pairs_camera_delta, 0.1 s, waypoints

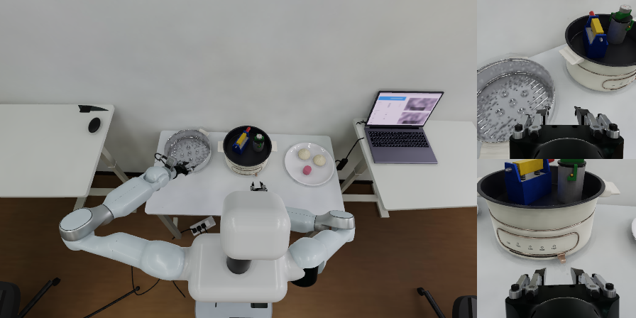R 107 141 1526, -7 -42 90, 100 -7 4, 41. L -257 33 1402, 35 -15 93, 85 46 -25, 39. Camera 1465, 1 -50 -86

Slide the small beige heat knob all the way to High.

R: position x=-8 y=+4 z=-2 rotation rx=-0.3 ry=-0.9 rz=-0.3 grip=+1 | L: position x=+0 y=+0 z=+0 rotation rx=+0.3 ry=+0.1 rz=-0.1 grip=+1
